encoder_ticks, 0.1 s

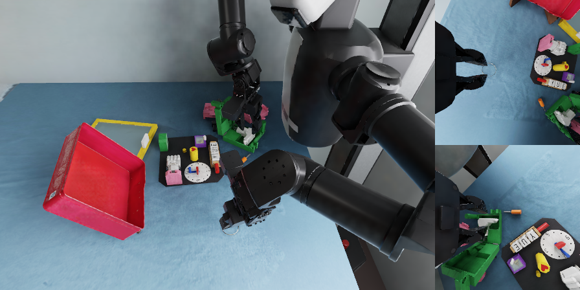R joints -138 -2 132 -127 -165 38 -28, 194 -61 82, -9 -15 -98, 84 -54 0, 37. L joints 78 77 65 -148 35 55 -42, 268 298 42, 12 -32 -94, -94 -35 0, 24. Camera 315 703 724, -1 -73 -68, -100 1 0
482,2020,3548,607,171,2476,1725,37,2933,2920,2789,369,2443,2678,1575,24

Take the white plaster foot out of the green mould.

491,2022,3555,609,171,2464,1724,38,2933,2920,2789,369,2443,2678,1575,24
